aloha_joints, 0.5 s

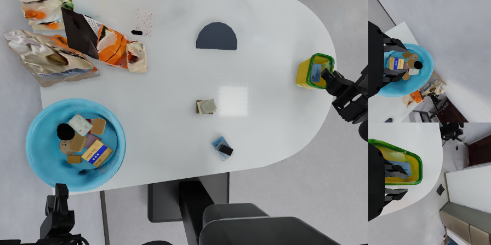R joints -5 -71 32 -97 -87 13 -28, 467 -471 87, 69 -15 -70, -21 -98 0, 35. L joints -17 122 -129 -150 125 -71 -17, 63 511 205, 63 34 -70, 73 -57 38, 50. Camera 290 216 837, -3 -13 -99, 1 -99 13
[-0.300, 2.131, -2.253, -2.624, 2.177, -1.246, -0.296, 0.47, -0.088, -1.237, 0.556, -1.698, -1.517, 0.225, -0.491, 0.33]

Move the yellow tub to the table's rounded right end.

[-0.300, 2.131, -2.253, -2.624, 2.177, -1.246, -0.296, 0.47, 0.049, -1.528, 0.497, -1.937, -1.738, 0.091, -0.555, 0.34]
